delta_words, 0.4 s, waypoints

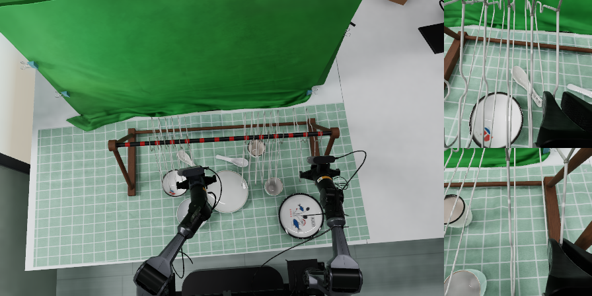R 352 1358 278, -3 76 65, 100 -1 6, 5. L -103 1355 252, -15 69 71, 98 2 19, 15. Camera 1524, 0 97 24, 100 0 0

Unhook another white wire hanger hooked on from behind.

R left 1 up 17 near 18 cw 1 tipleft 1 open 9 L left 2 down 2 away 3 tipright 1 close 15
